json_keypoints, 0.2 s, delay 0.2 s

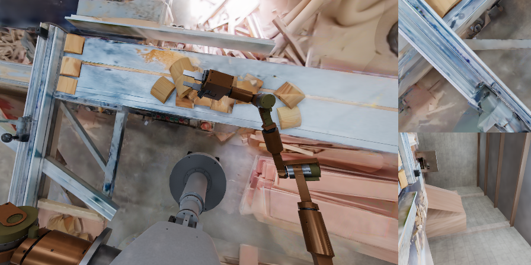R 651 96 272, 4 98 20, 4 -20 98, 84. L 433 985 265, 21 -25 -94, -69 -73 4, 84. Base. Head 12 46. Camera 468 -29 762, 0 8 -100, 20 -98 -8
{"right": {"points": [645.3, -21.2, 247.6, 648.5, 106.8, 221.0, 652.5, 85.7, 322.7]}, "left": {"points": [407.7, 1015.5, 377.9, 397.0, 947.4, 266.8, 468.4, 1022.9, 262.4]}, "base": [0.0, 0.0, 0.000], "head": [0.211, 0.803]}

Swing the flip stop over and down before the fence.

{"right": {"points": [645.3, -21.1, 247.8, 648.5, 106.8, 221.6, 652.5, 85.8, 322.4]}, "left": {"points": [399.9, 1022.3, 385.3, 379.6, 963.2, 270.4, 459.1, 1030.3, 269.0]}, "head": [0.209, 0.803]}
